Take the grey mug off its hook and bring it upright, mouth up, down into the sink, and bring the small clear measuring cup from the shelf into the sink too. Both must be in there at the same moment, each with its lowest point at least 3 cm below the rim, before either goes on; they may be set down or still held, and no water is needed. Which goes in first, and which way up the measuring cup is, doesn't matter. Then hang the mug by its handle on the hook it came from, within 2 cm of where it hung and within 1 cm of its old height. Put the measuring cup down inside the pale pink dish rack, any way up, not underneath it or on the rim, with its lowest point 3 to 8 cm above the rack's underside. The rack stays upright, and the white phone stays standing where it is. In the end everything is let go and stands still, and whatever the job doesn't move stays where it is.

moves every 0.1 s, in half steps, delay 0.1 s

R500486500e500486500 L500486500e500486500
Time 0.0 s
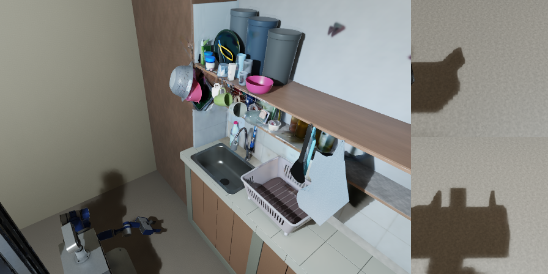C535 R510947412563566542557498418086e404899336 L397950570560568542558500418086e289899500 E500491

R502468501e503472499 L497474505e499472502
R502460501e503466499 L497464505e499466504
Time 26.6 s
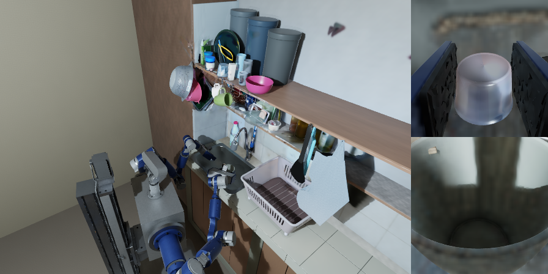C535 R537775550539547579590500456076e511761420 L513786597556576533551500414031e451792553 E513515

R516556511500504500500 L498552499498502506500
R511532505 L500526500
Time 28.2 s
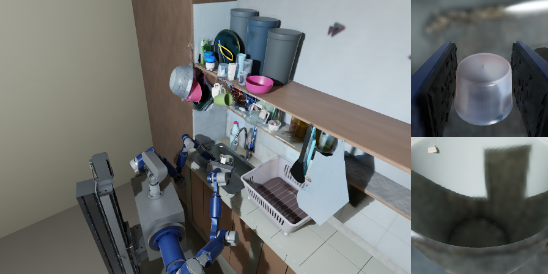C535 R533750548536536586592500462076e515759420 L512781595559575528543500410031e453789555 E513515

R494392484522496500500 L510386454507520483500
R495392479522496503500 L524406427507524480500
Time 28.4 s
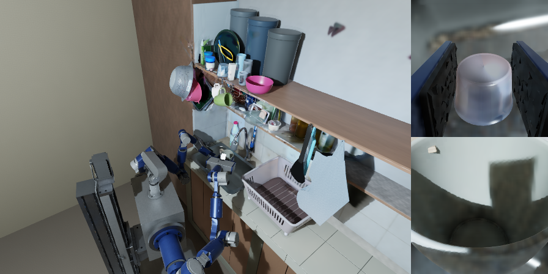C535 R532739547534529589593502464076e515759419 L512769592565571526537500407031e459783558 E513515

R494392477523498506500 L535424408505528479500
R495392472525500510500 L541434399503528478500
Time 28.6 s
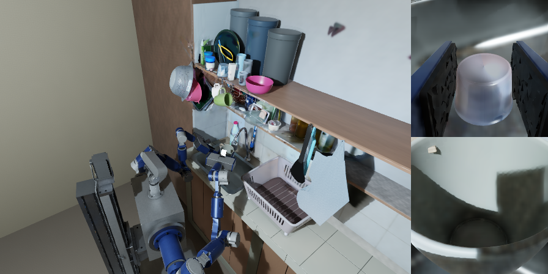C535 R532728544533522592594506465076e516758419 L515760583573565521528500404031e464778557 E513515

R495392469526500511500 L544434399504528476500
R496394468525500513500 L548440399505526479500
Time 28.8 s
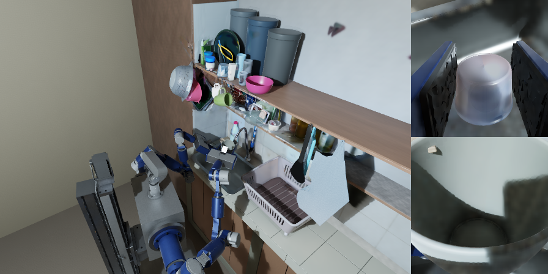C535 R532716541532515594593513466076e516757420 L519753573580559514518499402031e468776552 E513515

R496394468525502513500e480492515 L553444400503526482500
R493394468527502514500e475490519 L559448402501524484500
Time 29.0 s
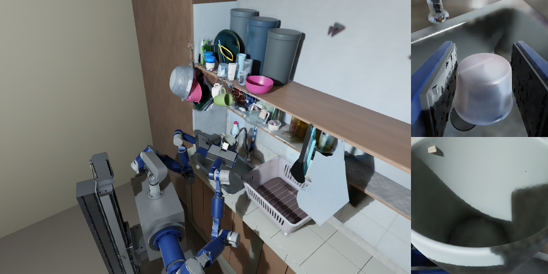C535 R531705538532507594592520467076e516756421 L525747562585552507508500400031e472775548 E513515

R493394468527500514500 L565450404501522484500
R493394471527502517500 L569458404499520487500
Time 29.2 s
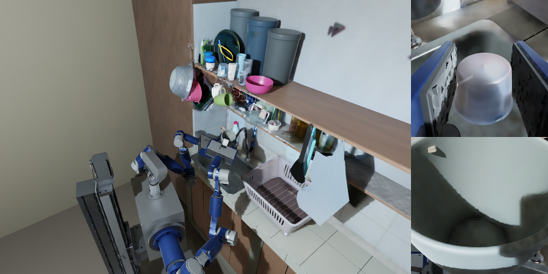C535 R531692533532498595590530470076e512755423 L533740549589545498497501400031e474773542 E513515

R495392472530504521500 L572462407498520489500
R493398475530504523500 L574462408498518489500
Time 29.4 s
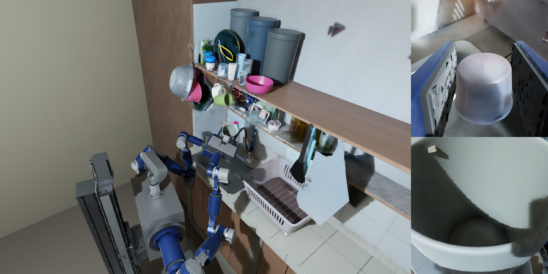C535 R530680531534490593587540472076e509752425 L541736539591541491490500401031e476773538 E513515

R493404478529504525500 L576464409498518489500
R494410484526506526500 L582470411499518492500
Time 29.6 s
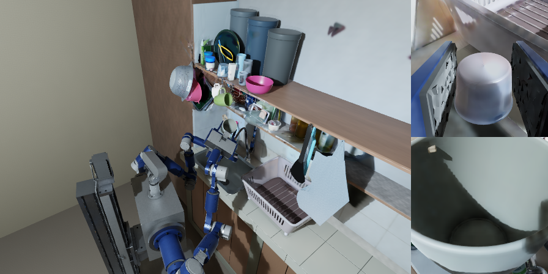C535 R530673529537485592584549475076e506750428 L547733532591539486485500401031e477772534 E513515

R496414485525506527500e442460528 L585474413501516496500
R493420485526506526500 L589482418501516498500
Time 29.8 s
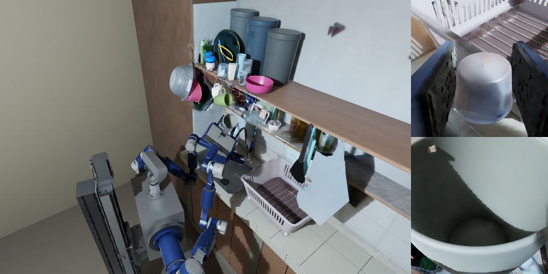C535 R530663527541480589578559478076e500746431 L556730523591536481479500402031e478771531 E513515

R492426487524506524500 L595488423500514500500
R495438489521504519500 L599496428500512503500
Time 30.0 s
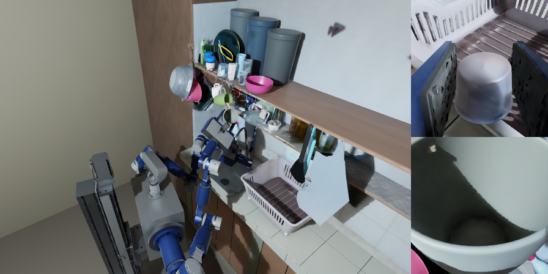C535 R529654525546475585569570483076e493741433 L569729512590536475473500404031e480768528 E513515

R494448491516504516500e500464503 L601500432502512504500
R498474496509502509500e527476497 L601502436503512507500
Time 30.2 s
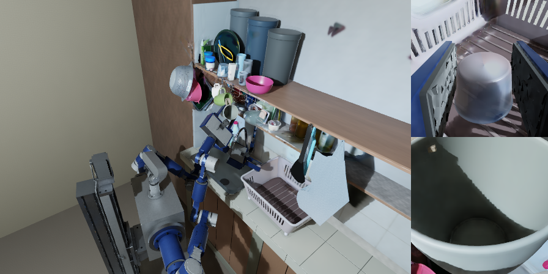C535 R529649524548473583565575487076e491738434 L577729506588538472469501405031e482764526 E513515

R500490497 L597502441503510507500
L580500451501508506500
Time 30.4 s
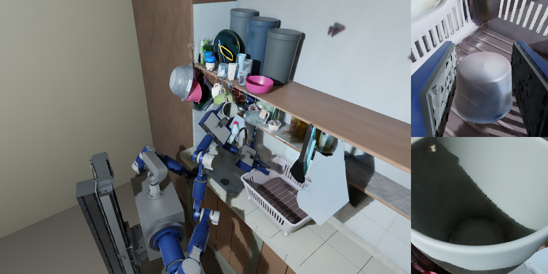C535 R528647524549472582564576488076e493736434 L588730500586540469465501406031e484758525 E513515

L565500460502506504500
Re525494496 L533498477
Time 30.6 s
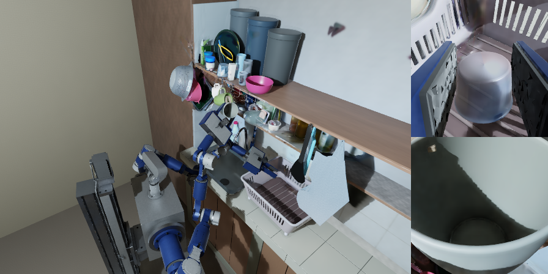C535 R528647524549472582564576488076e494736434 L596730495584542467463501407031e486753524 E513515

Re525494496 L507496493
hold
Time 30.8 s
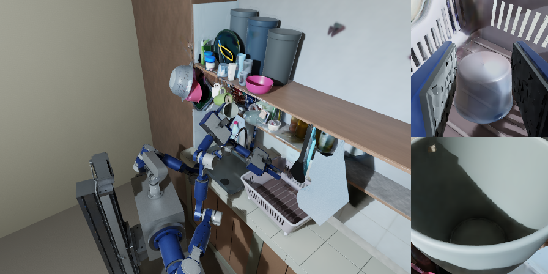C535 R529647524549472582564576488076e496736433 L599731493584543466462501407031e487750523 E513515

hold
hold
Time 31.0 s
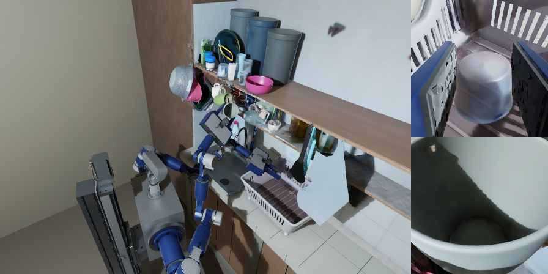C535 R529647524549472582564576488076e496736433 L599731493584543466462501407031e487750523 E513515

hold
hold
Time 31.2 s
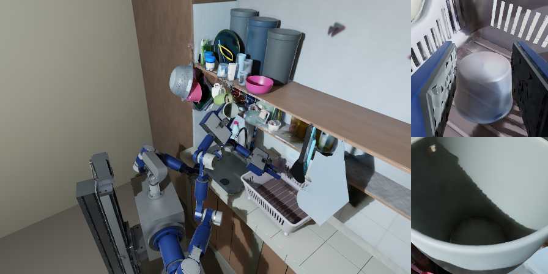C535 R529647524549472582564576488076e496736433 L599731493584543466462501407031e487750523 E513515

hold
hold
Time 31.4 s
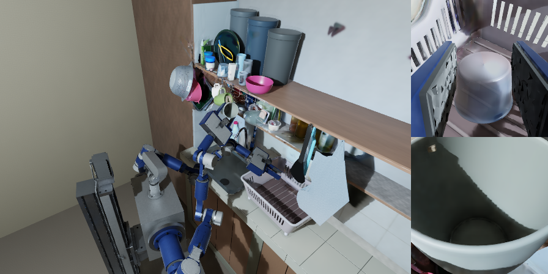C535 R529647524549472582564576488076e497736433 L599731493584543466462501407031e487750523 E513515

hold
R512500511 L504522498501500508500
R525498520 L511546495506500516500
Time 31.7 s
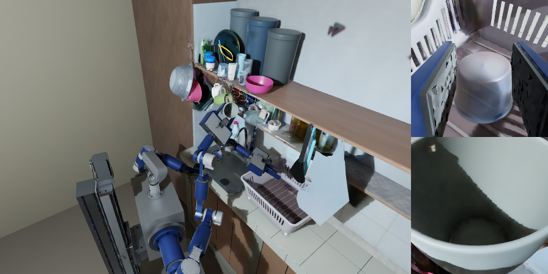C535 R529646525549471583564576489076e497735433 L599732493583545466462501408031e487749523 E513515

R528498519497500500500 L515570493509500526500
R525500517e523484494 L516584491513500531500
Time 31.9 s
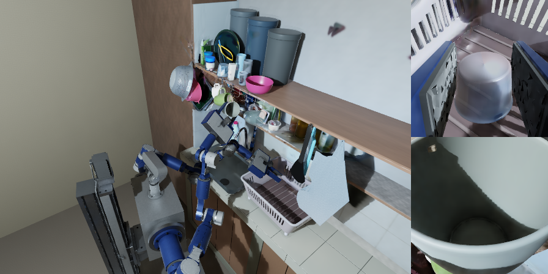C535 R531647527549472583564576488076e498734433 L600738492580551467462500408031e488747523 E513515

R523498516e527486492 L513586492512500528500
R524498514 L512584494510500524500
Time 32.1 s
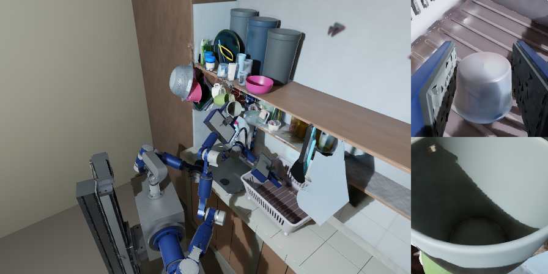C535 R534647529549473583564576487076e500733432 L602747492573561470462500407031e489741522 E513515

R521502512 L509578494508500520500
R518504513 L505570496507500515500
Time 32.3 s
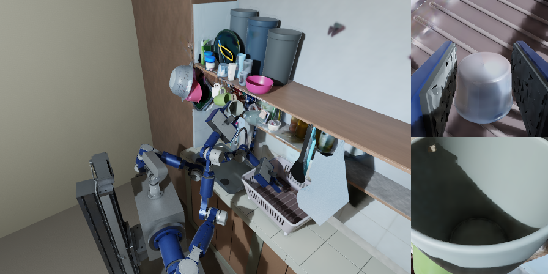C535 R536647530549473583564576487076e502732432 L603757491567569473462500407031e489737521 E513515

R515508510 L502552497503500509500
R511510508 L501538498501500506500
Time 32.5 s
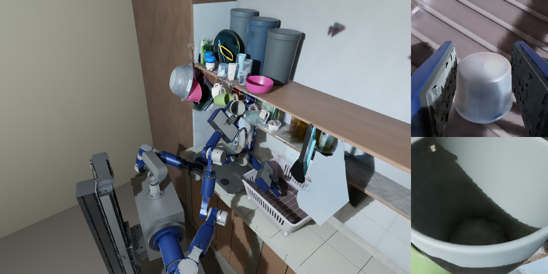C535 R538648531549473583564576487076e502732432 L603764491564573474462500407031e489735520 E513515

R511510505 L500526500
R509512504 L500520500
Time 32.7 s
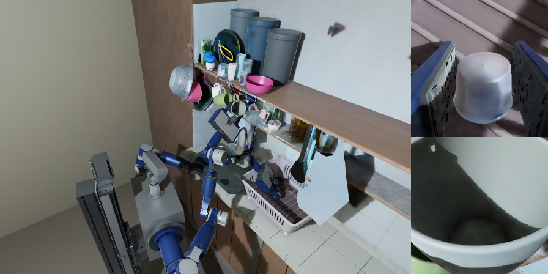C535 R539649532549473583564576487076e503733432 L603767491563574474462500407031e489735520 E513515

R505510503 L500522500
R505510503 L500522500
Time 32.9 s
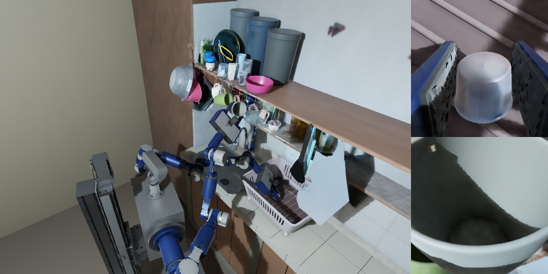C535 R540650532549473583564576487076e503733431 L603770491562574474462499407031e489737520 E513515

R503506502 L500512500
hold
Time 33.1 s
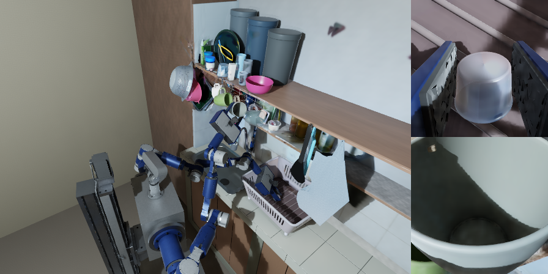C535 R540650532549472583564576488076e504734431 L603771490563573474462500407031e489738520 E513515

hold
hold
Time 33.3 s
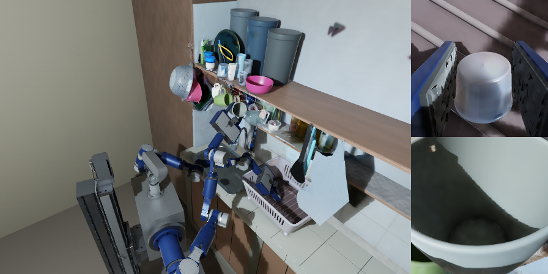C535 R540650532549472583564576488076e504734431 L604771490563573474462500407031e489739520 E513515

R500500500500500500514 L500500500502500501527
R500500500500500500510 L500500500502500501527
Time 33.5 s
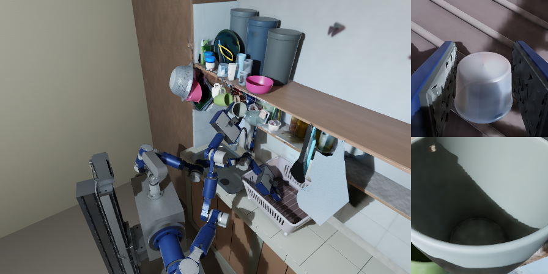C535 R540650533549472583564576488079e504734431 L603771490563573474462500407039e489738520 E513515

L500498500500500500510
hold
